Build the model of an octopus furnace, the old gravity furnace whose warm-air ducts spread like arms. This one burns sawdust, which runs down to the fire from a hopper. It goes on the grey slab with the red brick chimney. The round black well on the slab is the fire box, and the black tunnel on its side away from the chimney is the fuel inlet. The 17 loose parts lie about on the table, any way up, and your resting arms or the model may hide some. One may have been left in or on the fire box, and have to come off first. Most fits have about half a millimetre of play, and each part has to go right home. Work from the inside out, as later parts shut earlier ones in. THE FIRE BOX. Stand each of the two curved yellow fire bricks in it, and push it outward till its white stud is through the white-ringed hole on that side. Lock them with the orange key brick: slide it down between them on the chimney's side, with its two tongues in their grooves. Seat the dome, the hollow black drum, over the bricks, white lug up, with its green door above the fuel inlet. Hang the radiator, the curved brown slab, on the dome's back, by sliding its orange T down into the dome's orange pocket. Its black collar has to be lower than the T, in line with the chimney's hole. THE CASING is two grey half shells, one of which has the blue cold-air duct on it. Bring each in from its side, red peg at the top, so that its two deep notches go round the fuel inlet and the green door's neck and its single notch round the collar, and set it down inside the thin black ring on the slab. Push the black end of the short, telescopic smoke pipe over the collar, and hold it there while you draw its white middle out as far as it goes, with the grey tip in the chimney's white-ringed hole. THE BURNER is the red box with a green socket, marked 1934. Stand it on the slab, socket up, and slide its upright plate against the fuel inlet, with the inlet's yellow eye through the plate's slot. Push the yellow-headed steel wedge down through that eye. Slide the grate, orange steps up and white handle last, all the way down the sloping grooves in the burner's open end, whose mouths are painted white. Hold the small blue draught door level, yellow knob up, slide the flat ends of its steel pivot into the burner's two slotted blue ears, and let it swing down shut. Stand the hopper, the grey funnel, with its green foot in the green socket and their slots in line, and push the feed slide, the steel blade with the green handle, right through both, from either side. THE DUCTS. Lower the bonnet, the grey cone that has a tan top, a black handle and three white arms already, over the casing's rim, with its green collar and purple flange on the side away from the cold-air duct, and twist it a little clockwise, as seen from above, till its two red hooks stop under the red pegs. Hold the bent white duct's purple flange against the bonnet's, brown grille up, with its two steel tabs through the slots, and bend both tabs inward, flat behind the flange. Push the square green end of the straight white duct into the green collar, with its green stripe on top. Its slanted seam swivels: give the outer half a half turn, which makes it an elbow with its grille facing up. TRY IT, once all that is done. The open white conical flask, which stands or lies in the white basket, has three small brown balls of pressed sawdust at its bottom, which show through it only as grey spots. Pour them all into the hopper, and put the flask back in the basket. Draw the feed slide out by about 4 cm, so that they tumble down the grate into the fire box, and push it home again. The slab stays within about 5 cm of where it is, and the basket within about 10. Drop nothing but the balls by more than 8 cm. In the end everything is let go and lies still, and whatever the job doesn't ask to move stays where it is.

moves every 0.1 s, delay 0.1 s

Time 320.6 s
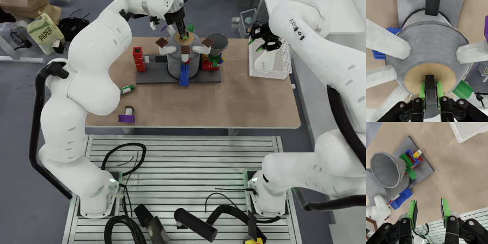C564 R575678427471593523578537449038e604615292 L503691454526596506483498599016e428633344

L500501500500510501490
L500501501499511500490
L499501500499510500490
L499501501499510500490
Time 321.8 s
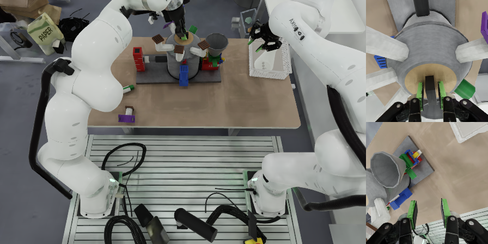C564 R575678427471593523578537449038e604616292 L503691454527596500506499600024e428636348

R487500487500498499519 L499492501
R474500474500497497519 L497487500
R460500461500496496515 L494479500
R457501458500496495506 L492477500
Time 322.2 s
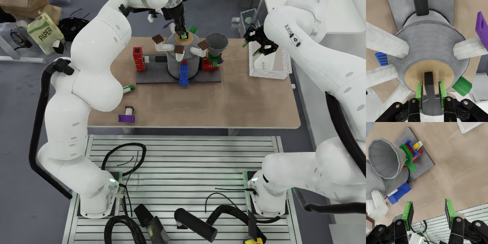C564 R568678420473594522581535452054e603616287 L502688454527596500505498600025e428636348

R454506461500495495500 L489473499500501501500
R452510465500495495500 L486472498501502501500
R449516471500495495500 L475471493504507500500
R447518477500496495500 L465471489506511500500
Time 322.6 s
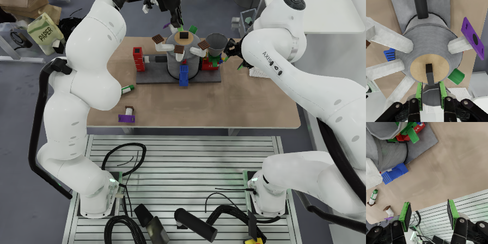C564 R548680403477595519586529459057e602619278 L498677453527596501509497600025e425634347

R446522482500496495500 L454478483508515500500
R446523486500495495500 L451484482510517500500
R445524488500495496500 L452494481510516500500
R444523487500495496500 L452497481509515501500
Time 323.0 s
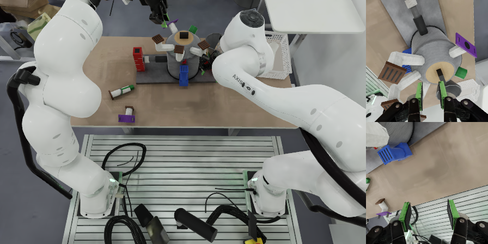C564 R525690394482597517591523465057e600618281 L480667447528596506531485594025e415624334

R445523486500495495500 L451501481510516501500
R445523487500495495500 L448502481511517501500
R443523488499495496500 L444506479511518502500
R444523488499495496500 L443509478511519502500
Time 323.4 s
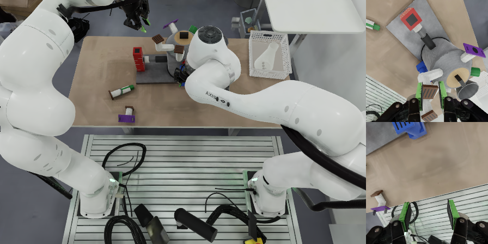C564 R502699386487598515595517473057e594617293 L459666438528595513553473580025e404617316

R444523491500495496500 L446519480512519503500
R443523493500495496500 L447526480512519503500
R442525498499495496500 L460525484509515502500
R441526501499495495500 L471519489507510501500
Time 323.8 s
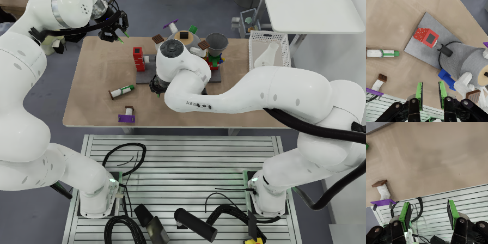C564 R476711380492599513598511482057e585621318 L435675429529593521576464555025e394615299

R441525504499496495500 L487509496503505501500
R442524503500496496500 L497503498
R443523505500495496500
R444524506499495496500
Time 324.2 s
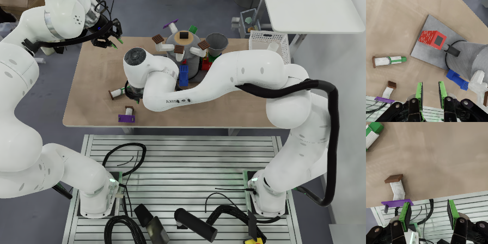C564 R455721380496599511599505488057e571633339 L432677427529593523578463550025e391616295

R447526506499496496500
R451527507499496496500
R470525506500497497500
R487523505
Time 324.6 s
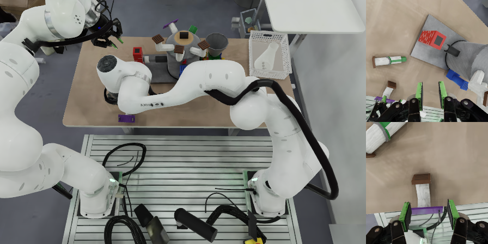C564 R435733381501600509600500494057e552652345 L432677427529593523578463550025e392616295

R499511504
R500502502
hold
hold
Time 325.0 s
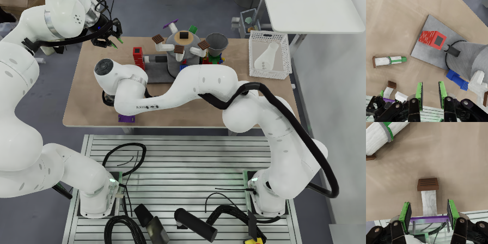C564 R433737382501600509600499495057e548658345 L432677428529593522578463550025e392616295

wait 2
R501509502
R501518503
R499523503
R498521503
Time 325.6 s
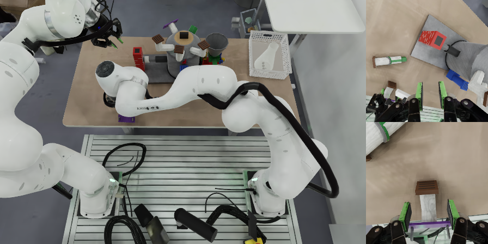C564 R434742383502600509600499495057e548659345 L432677428529593522578463550025e392616295

R499514502
R499511501
R499507501
R499504500
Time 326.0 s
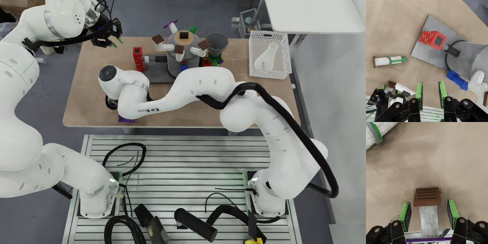C564 R434748383501600509600499495057e547661346 L432677428529593522578463550025e392616295

R499502500500500501460
R499501500500500501460
R500500500500500501460
R500499500500500500460
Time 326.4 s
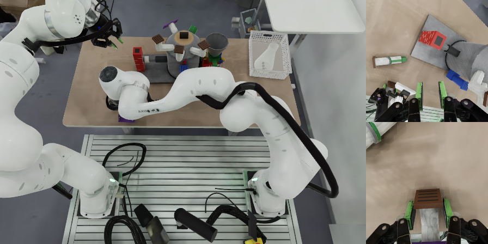C564 R434748383501600509600500495039e547661346 L432677428529593522578463550025e392616295

R499500499500500500467
R500500500500500500472
R499500501500500500472
R499500501500500500472
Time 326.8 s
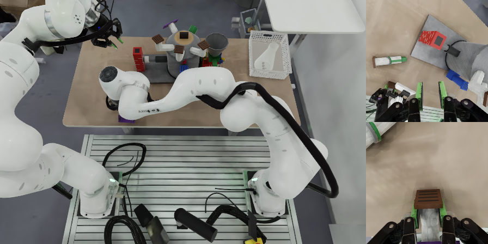C564 R434748383501600509600500495028e547661346 L432677428529593522578463550025e392616295

hold
hold
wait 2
R501494500
R501488500
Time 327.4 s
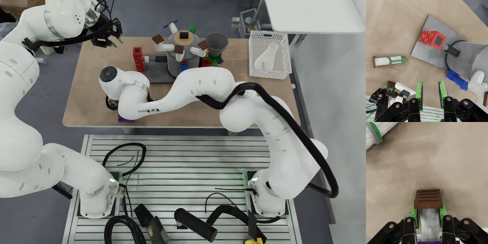C564 R433748383501600509600500495028e548660346 L432677428529593522578463550025e392616295

R507478500500497501490
R512473499500494502490
R524469501500490504490
R531468502499487506490
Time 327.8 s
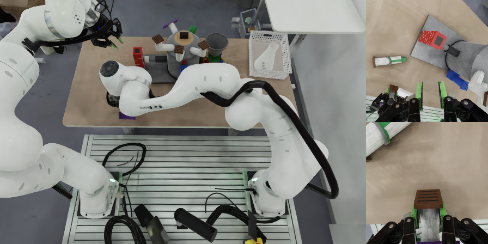C564 R436739384498599510600501502028e553653345 L432677428529593522578463550025e392616295

R541462502500484507490
R546458501501481508490
R547456500502480508490
R546459500502481508490
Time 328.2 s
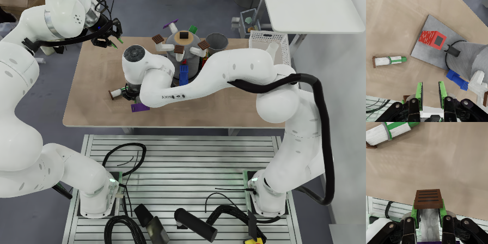C564 R452722386486599509596511527028e572635342 L432677428529593522578463550025e392616295

R540464501502483507490
R536468500502485506490
R529473499502488505490
R526477500502490505490
